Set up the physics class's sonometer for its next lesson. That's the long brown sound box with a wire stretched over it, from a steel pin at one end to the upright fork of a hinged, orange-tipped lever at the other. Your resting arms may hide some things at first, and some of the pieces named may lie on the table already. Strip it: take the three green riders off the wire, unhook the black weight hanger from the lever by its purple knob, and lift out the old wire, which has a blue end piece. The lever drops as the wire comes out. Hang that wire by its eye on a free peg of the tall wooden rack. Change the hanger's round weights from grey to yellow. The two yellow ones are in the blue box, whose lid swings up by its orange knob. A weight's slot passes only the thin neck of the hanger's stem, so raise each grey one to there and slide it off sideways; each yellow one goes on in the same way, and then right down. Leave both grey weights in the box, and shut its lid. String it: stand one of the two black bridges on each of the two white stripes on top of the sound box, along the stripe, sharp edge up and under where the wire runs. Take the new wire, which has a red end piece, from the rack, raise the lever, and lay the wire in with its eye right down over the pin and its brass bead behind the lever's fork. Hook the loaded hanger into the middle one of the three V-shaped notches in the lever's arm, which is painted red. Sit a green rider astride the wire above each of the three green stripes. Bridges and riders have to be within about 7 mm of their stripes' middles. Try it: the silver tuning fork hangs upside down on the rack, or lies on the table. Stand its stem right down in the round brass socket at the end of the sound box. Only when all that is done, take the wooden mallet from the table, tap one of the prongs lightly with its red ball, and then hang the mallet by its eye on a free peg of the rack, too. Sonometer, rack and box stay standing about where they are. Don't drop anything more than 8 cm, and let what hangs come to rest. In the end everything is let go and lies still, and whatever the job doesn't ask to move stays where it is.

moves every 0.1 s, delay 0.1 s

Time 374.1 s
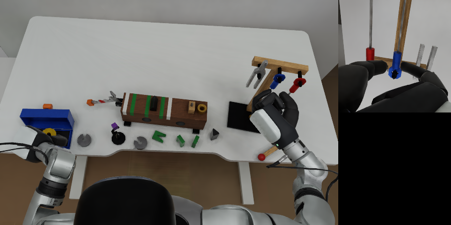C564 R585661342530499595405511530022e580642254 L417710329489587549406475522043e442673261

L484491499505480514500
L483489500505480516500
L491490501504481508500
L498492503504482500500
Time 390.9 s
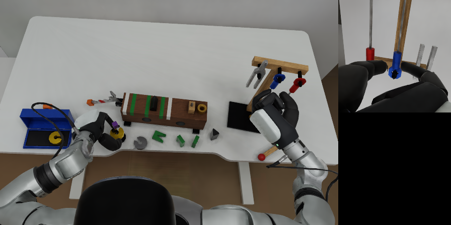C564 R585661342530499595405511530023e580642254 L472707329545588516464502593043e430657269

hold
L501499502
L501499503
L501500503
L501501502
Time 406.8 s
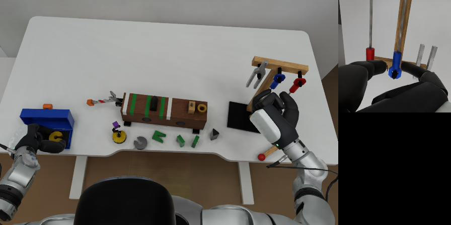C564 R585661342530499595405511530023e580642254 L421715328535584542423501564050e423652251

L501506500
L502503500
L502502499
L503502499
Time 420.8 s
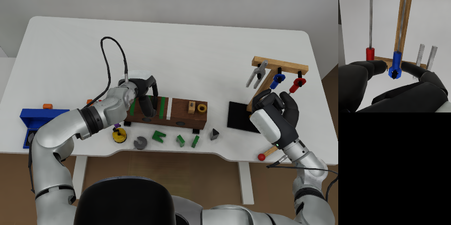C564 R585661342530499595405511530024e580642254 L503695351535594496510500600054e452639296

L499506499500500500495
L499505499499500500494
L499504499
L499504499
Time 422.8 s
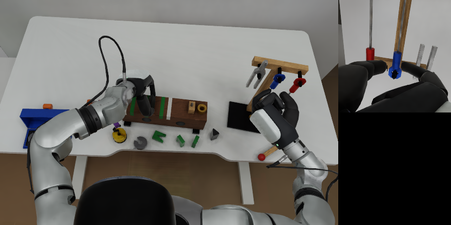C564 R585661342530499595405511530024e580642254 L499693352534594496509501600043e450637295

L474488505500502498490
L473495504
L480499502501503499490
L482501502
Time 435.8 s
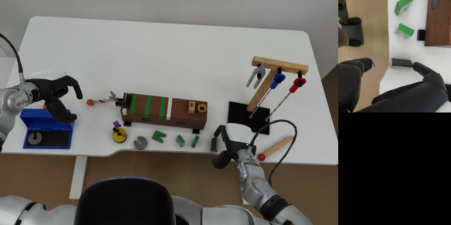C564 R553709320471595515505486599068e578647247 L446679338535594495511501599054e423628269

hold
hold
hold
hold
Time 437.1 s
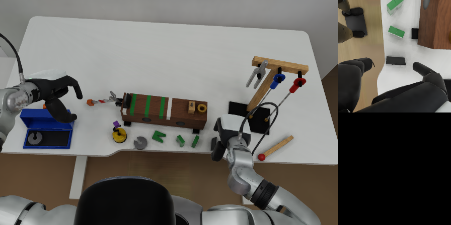C564 R552705324487599506508495600068e577648259 L446679338535594495511501599054e423628269

R507509500495504492500
R508509501496503493500
R506508504497503492500
R506507504497503492500
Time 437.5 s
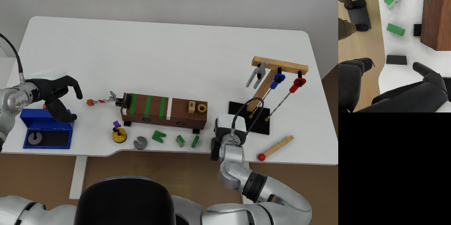C564 R553708324495600501511499599068e575650265 L446679338535594495511501599054e423628269

R505504503498502495500
R506502501499502497500
R505499502
R505499503
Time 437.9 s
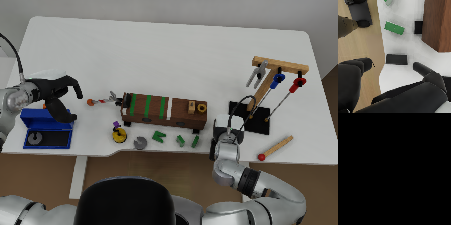C564 R554710324498600499513501599067e573651268 L446679338535594495511501599054e423628269

R504498503
R503498503
R502498503
R502498502
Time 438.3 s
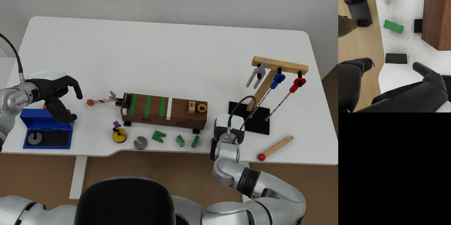C564 R554709325499600499514501599067e573651268 L446679338535594495511501599054e423628269

hold
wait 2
R500506501
R501511500
R501513500
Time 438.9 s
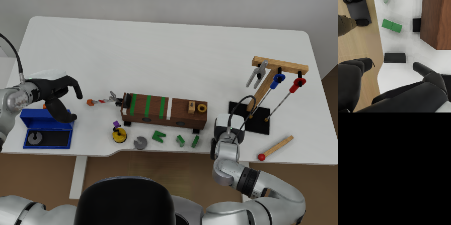C564 R555711325500600500514500599067e573651268 L446679338535594495511501599054e423628269

R501511499
R499510500
R499510499
R499510499
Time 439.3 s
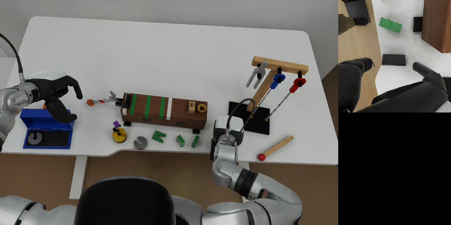C564 R555714325500600500513500599067e572653268 L446679338535594495511501599054e423628269

R499509498500501500487
R499508498500501500487
R499506498499500500491
R501504498
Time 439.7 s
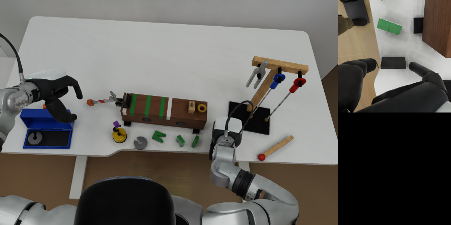C564 R555716326500600501514499599052e571655267 L446679338535594495511501599055e423628269

R500503498
R499502498
R500502498
R500502498
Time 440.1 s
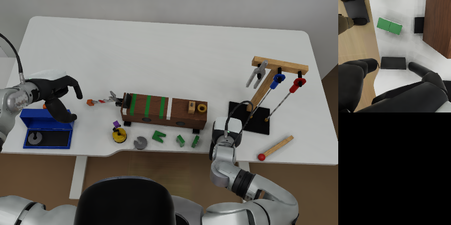C564 R555716326500600501513499599050e571655267 L446679338535594495511501599055e423628269

R500502498500501501480
R499502498500501501480
R499501499500501501490
R498501498499500501490
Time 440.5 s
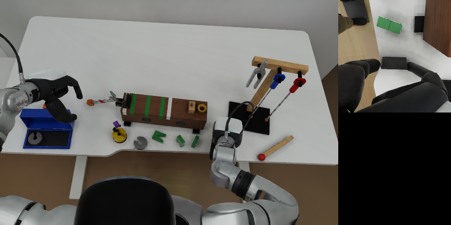C564 R555716326500600501514499599043e571655267 L446679338535594495511501599055e423628269

R498501498499500501490
R498501498
R499501499
hold
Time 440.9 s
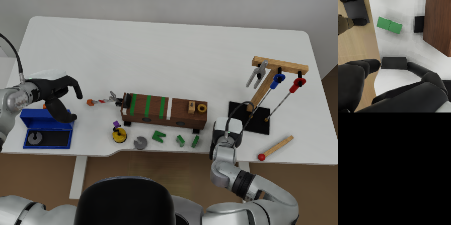C564 R555716325500600501514499599043e571655267 L446679338535594495511501599055e423628269

hold
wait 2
R501491499
R503481500
R513465502
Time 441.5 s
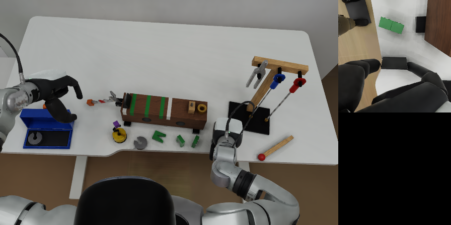C564 R555715324499600498514502599043e573652267 L446679338535594495511501599055e423628269

R521453506
R523448510504500499490
R516451511503500500490
R492458519502498501490
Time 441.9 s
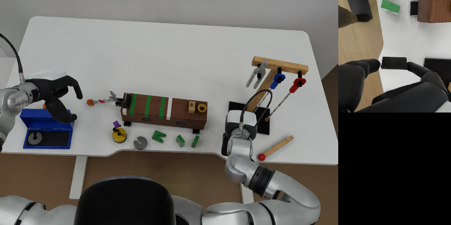C564 R562700325501600498514502599043e577643268 L446679338535594495511501599055e423628269

R479460528503499501490
R470470529
R475479523
R477483522501502498490
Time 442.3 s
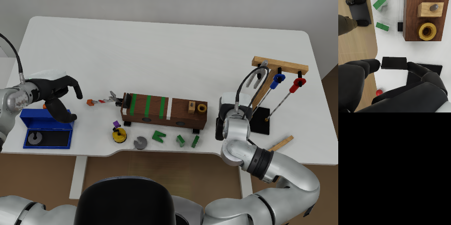C564 R551689334498600499510501599043e574638277 L446679338535594495511501599055e423628269

R486487517502501498490
R486488517
R481484521502501498490
R472479527503501499490
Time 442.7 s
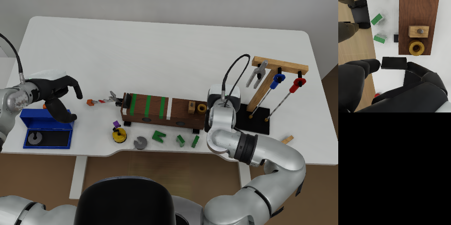C564 R542685339498600498509502600043e568636286 L446679338535594495511501599055e423628269

R485483522503502498490
R483488520503502499490
R478488523503501499490e475500518
R472486525503501499490
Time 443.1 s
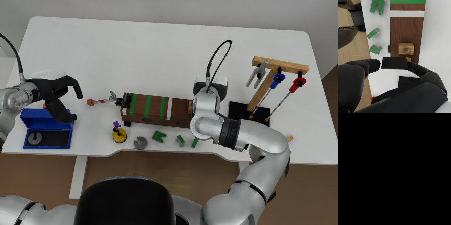C564 R532682344498600496508504600043e559634294 L446679338535594495511501599055e423628269

R474496523504501498490
R477505519505502498490
R479509515505502499490
R487506515506502499490
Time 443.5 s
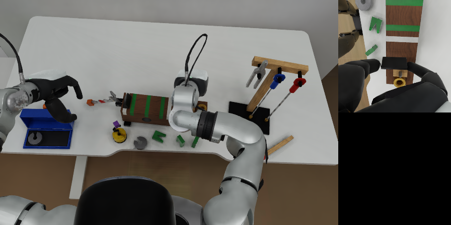C564 R522686347499600496507504600043e549637298 L446679338535594495511501599055e423628269

R492506512505502499490
R493505511505502498490
R494502511505501499490
R495500510505501499490e490511499
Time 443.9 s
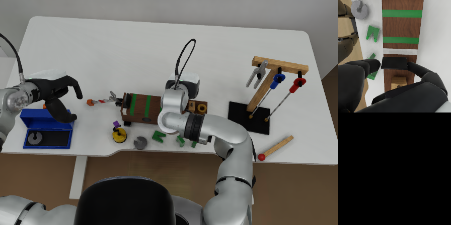C564 R518690348499600496508504600043e544641298 L446679338535594495511501599055e423628269

R497499509505501499490e492511498
R495497510505500499490
R497496511505501498490
R495498509504500499490
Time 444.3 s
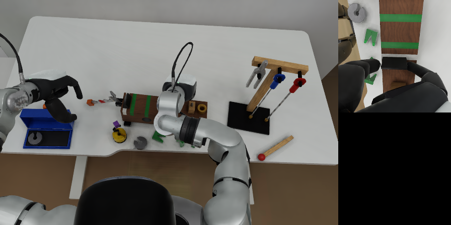C564 R516693348499600496509504600043e541644298 L446679338535594495511501599055e423628269

R496497508504500499490
R499495509505500499490
R499494508505500499490
R500493508504500499490
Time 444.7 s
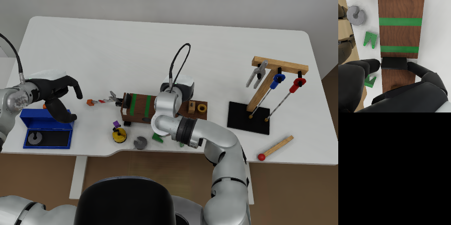C564 R515694349499600496509504599043e540645297 L446679338535594495511501599055e423628269

R500492508504500499490
R500492507504500499490
R500492507504500499490
R500493506504500499490
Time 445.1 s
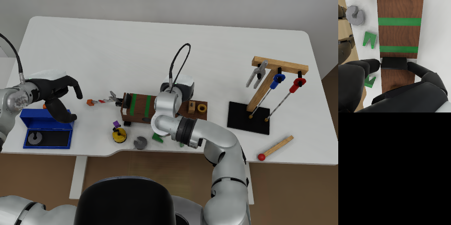C564 R515694349499600497510503599043e540645297 L446679338535594495511501599055e423628269

R500495505503500499490
R500497503
R500498501
hold
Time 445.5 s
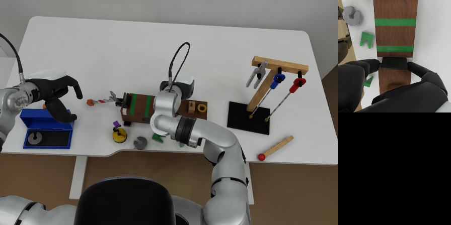C564 R515692350500600500510500600043e539645298 L446679338535594495511501599055e423628269

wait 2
R500503500
R500506500
R501509500
R501510500
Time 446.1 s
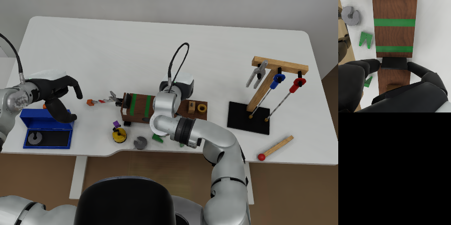C564 R515693351500600501509499600043e539646297 L446679338535594495511501599055e423628269

R500509500
R500506499499500500523
R501504498499500500523
R500503498499500500511
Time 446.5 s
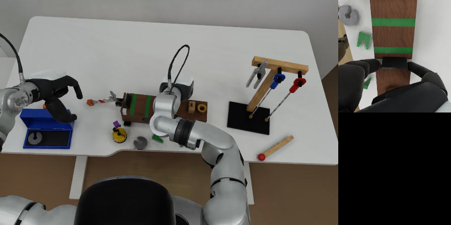C564 R515695351500600501509499600052e539647297 L446679338535594495511501599055e423628269

R500503498499500500505
R501503498
R501503498
R500503498
R500503498
R500502499
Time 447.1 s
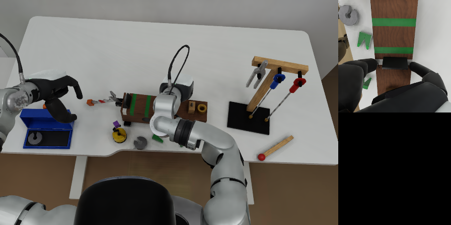C564 R515695351500600501509499600053e539647297 L446679338535594495511501599055e423628269

hold
hold
hold
R500494500
